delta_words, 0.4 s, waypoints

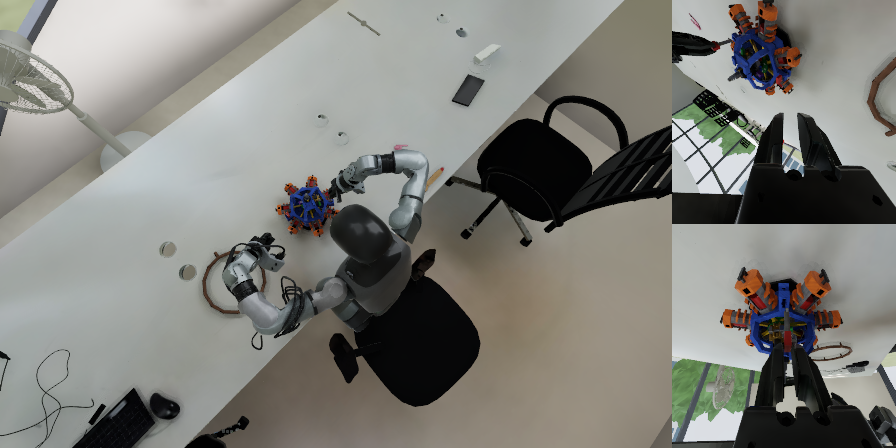R -27 1093 454, -50 87 -8, 13 -2 -99, 7. L -225 1035 285, 16 76 63, -64 56 -52, 15. Camera 1235, -1 95 30, 100 1 0

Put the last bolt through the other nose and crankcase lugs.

R down 8 away 2 tipright 1 close 7 L right 0 open 1
